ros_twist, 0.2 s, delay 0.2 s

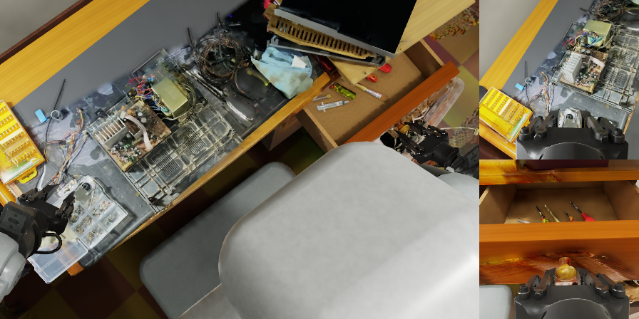R 112 -492 -100, 75 0 -67, 0 -100 0, 33. L 399 197 202, 34 -39 -86, -87 -47 -13, 31. Camera 97 18 1266, 14 -11 -98, -61 -80 0

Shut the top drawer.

right_twist: {linear: {x: 0.059, y: 0.001, z: 0.003}, angular: {x: 0.00, y: 0.00, z: 0.00}}
right_gripper: {position: 0.000}
left_twist: {linear: {x: 0.000, y: 0.000, z: 0.000}, angular: {x: 0.00, y: 0.00, z: 0.00}}
left_gripper: {position: 0.032}
